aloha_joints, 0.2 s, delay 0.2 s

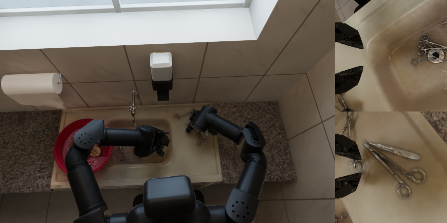R joints -70 -35 86 -82 122 -63 -13, 497 -166 26, 13 17 -98, -81 59 -1, 30. L joints -99 22 -118 -111 -138 -42 37, 351 -6 100, -10 -18 -98, 87 -49 0, 41. Camera 70 -10 1346, 38 -2 -92, -8 -100 -1
[-1.728, 0.384, -2.067, -1.930, -2.400, -0.735, 0.651, 0.43, -1.221, -0.613, 1.497, -1.430, 2.129, -1.103, -0.232, 0.32]

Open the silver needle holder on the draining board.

[-1.727, 0.385, -2.066, -1.930, -2.401, -0.735, 0.653, 0.44, -1.207, -0.602, 1.508, -1.407, 2.140, -1.087, -0.237, 0.00]
